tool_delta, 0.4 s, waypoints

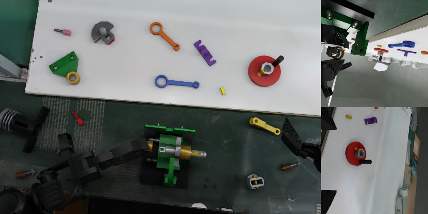R 358 777 133, -16 60 78, 98 0 20, 108. L -44 812 50, 93 10 36, 1 -97 23, 26. Camera 893, 0 98 19, 100 0 0

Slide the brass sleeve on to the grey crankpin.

L492497506500502496474
